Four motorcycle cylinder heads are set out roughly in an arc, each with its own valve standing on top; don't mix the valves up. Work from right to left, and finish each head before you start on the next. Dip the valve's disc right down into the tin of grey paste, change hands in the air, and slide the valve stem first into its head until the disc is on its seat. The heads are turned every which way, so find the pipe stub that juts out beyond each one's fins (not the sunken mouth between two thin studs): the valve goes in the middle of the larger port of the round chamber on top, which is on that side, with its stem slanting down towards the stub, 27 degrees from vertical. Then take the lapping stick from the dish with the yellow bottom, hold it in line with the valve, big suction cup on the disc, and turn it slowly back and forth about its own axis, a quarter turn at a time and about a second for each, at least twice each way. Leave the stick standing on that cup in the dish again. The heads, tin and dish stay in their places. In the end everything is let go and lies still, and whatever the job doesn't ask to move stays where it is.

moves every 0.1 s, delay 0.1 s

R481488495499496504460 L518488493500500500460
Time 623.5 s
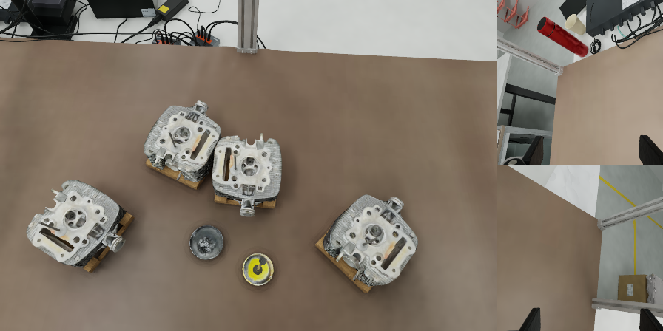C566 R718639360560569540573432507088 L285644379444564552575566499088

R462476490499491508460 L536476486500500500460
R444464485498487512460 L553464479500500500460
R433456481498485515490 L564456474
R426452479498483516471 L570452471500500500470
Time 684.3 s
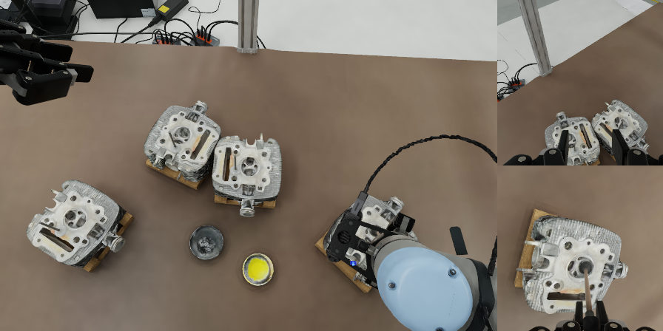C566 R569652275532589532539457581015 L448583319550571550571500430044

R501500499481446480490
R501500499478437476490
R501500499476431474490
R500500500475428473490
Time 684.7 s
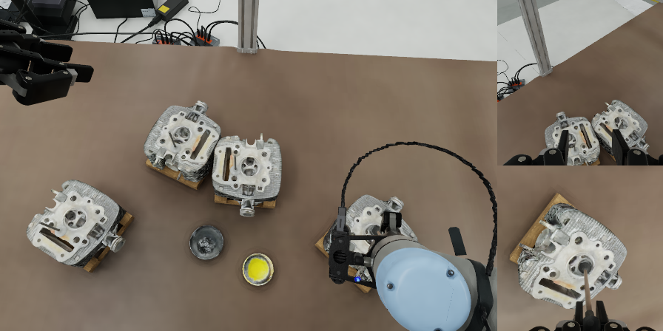C566 R569652275532589533492468594015 L448583319550571550571500430044

R500500500475428473490
R500500500476430473490
R500500500479438476490
R500500499482446480490
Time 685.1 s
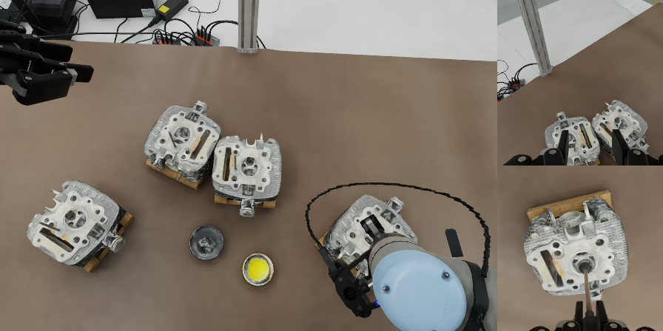C566 R569652275532589534435495576015 L448583319550571550571500430044

R500500499490470489490
R500500499497492497490
R501500499506519507490
R501500499513538514490
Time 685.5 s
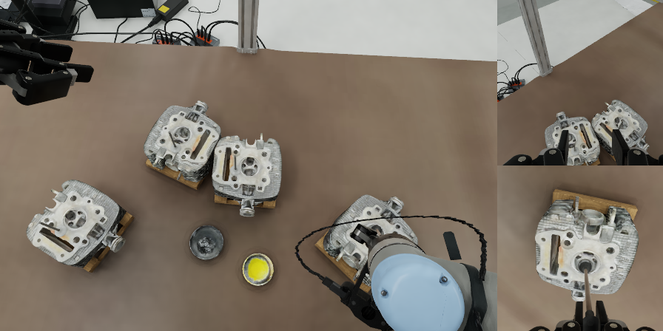C566 R569652275532589534420506559015 L448583319550571550571500430044

R501500499518554520490
R500500500522564523490
R500500500524569525490
R500500500525572526490
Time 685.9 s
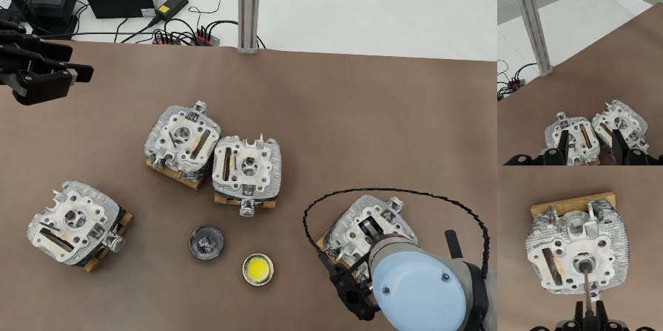C566 R569652274532589533455483588015 L448583319550571550571500430044

R500500500525572526490
R500500500524570526490
R500500500521562523490
R500500500519554520490
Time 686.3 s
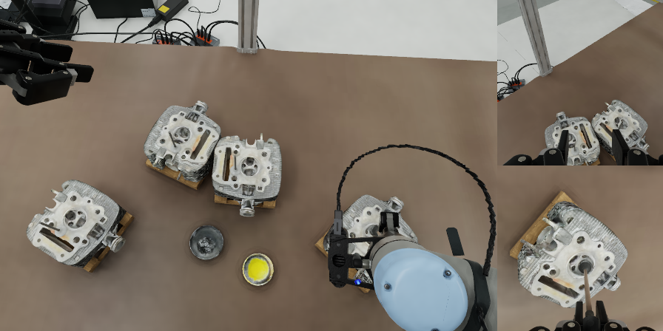C566 R569653275532589533516461591015 L448583319550571550571500430044

R501500499513538514490
R501500499508524509490
R501500499505513505490
R501500500502506502490
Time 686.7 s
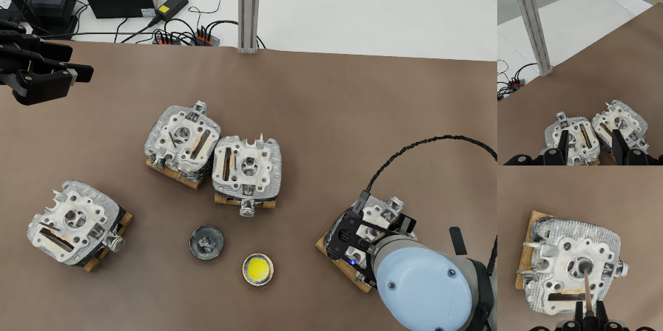C566 R569653275532589532546456577015 L448583319550571550571500430044

R501500500501503501490
hold
hold
R499494498
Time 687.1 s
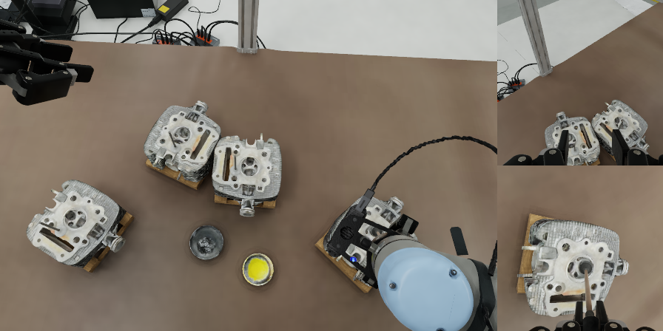C566 R569653275532589532548456575015 L448583319550571550571500430044

R497489496
R493476491
R488465487
R471458487495496504490
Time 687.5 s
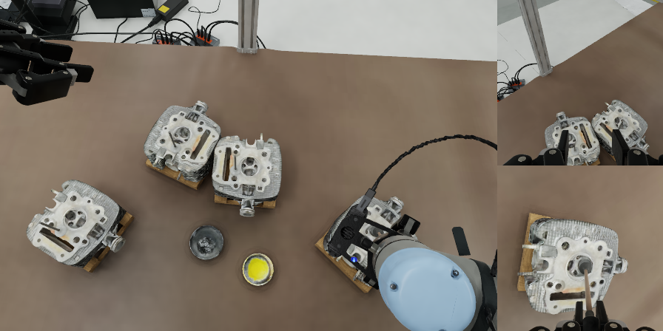C566 R568649273532589532549455575015 L448583319550571550571500430044

R455455488490492508490
R441454490484489511490
R433452492481487513490
R446463494485489511490
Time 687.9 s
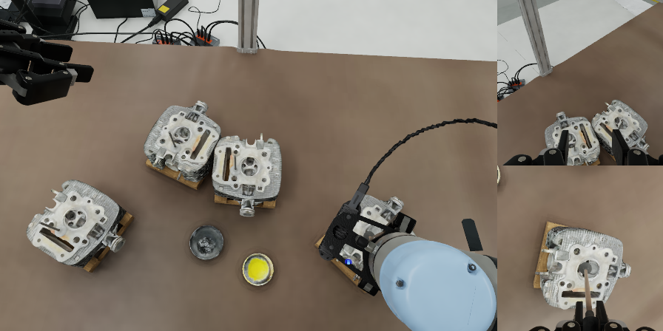C566 R558639271525594525546466582015 L448583319550571550571500430044

R462474496490492508490
R478484498494495505490
R489492499497497502490
R495496499
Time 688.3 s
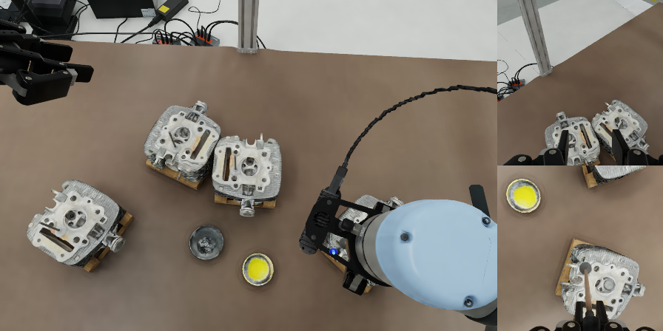C566 R549633270517597519543476587015 L448583319550571550571500430044

R498498499
hold
hold
hold
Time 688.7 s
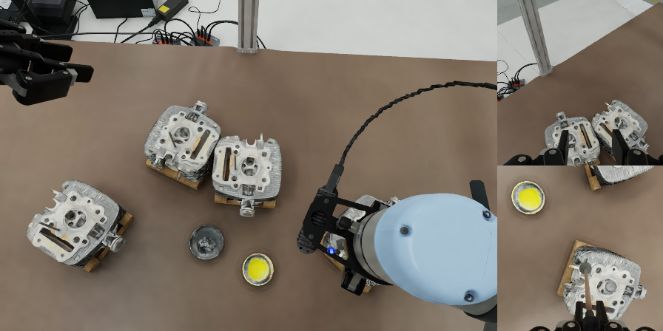C566 R548633270517597518542477588015 L448583319550571550571500430044

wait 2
R491506500499500501490
R469521500496498503490
R439542499491494507490
R411563496486491510490
R395577493483488512490
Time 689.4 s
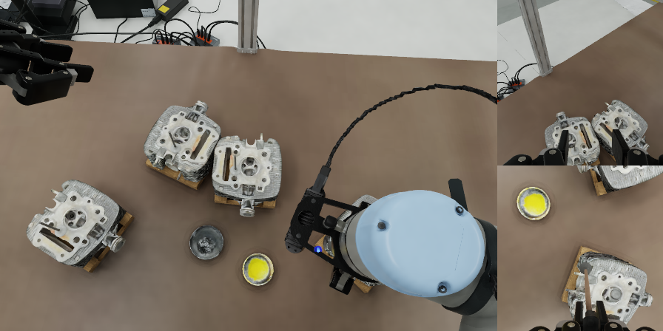C566 R539639270513598514540482590015 L448583319550571550571500430044

R415564493486490510490
R422562492487491509490
R440549492490492507490
R458535494493495505490
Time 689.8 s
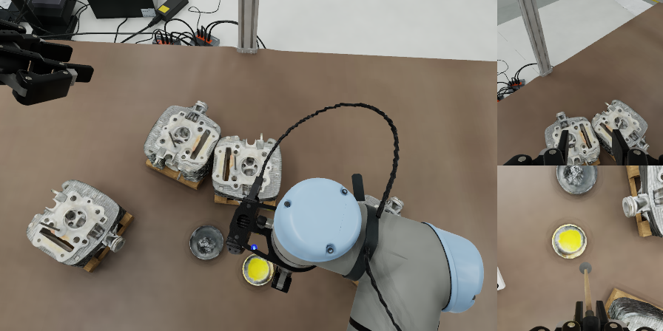C566 R518655268504600503534496594015 L448583319550571550571500430044

R473522496496496504490
R485512497498498502490
R492506498
R496503499
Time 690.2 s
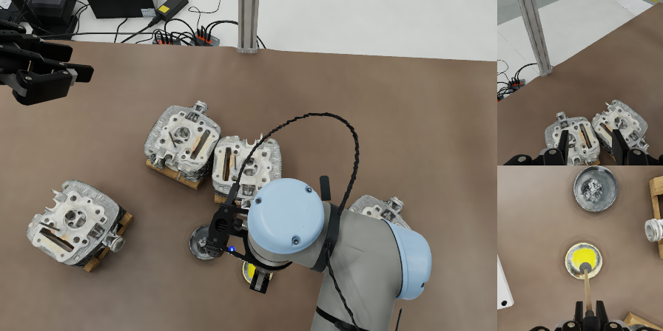C566 R512660268502600500531500595015 L448583319550571550571500430044

R498501499
hold
hold
hold
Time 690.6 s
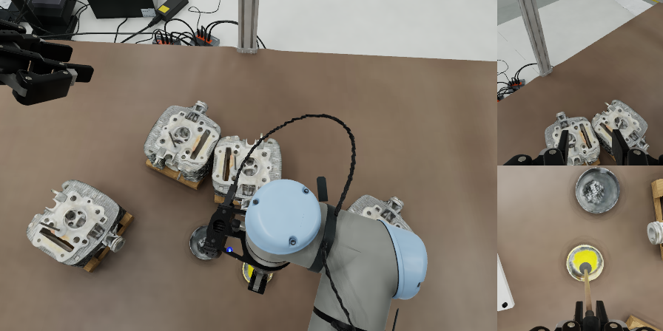C566 R512660267501600500531500595015 L448583319550571550571500430044

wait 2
R500505500
R500510500
R500515500500500501490
R501519501
R502520501501500501490
R502521501
